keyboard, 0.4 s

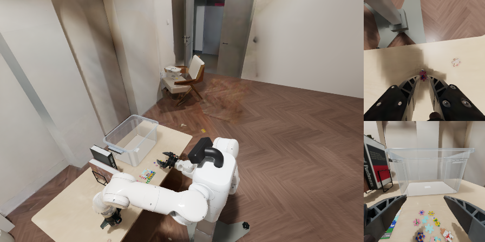R -172 1068 915, -85 9 51, 52 4 86, 86. L -401 1130 454, 0 100 1, -56 1 -83, 14. Camera 1169, 0 61 79, 100 0 0

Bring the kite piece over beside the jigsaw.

L> d30 f1 w51 q2 x4
